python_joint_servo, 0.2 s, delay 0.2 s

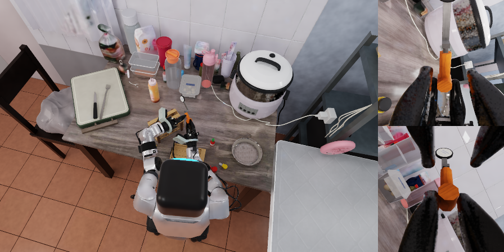R joints -40 -7 40 25 -37 22 -31, 435 -4 189, 94 17 29, -19 -45 87, 20. L joints -63 6 39 35 -37 71 -11, 445 30 213, 66 -71 -23, -18 -45 87, 38. Camera -176 -20 1191, 51 1 -86, 6 -100 2
right.servo_j([-0.697, -0.122, 0.703, 0.433, -0.640, 0.378, -0.536])
right.gripper.move(0.020)
left.servo_j([-1.104, 0.102, 0.688, 0.609, -0.644, 1.238, -0.185])
left.gripper.move(0.038)

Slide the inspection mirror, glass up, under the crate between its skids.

right.gripper.move(0.000)
left.servo_j([-1.164, 0.113, 0.644, 0.800, -0.591, 1.086, -0.253])
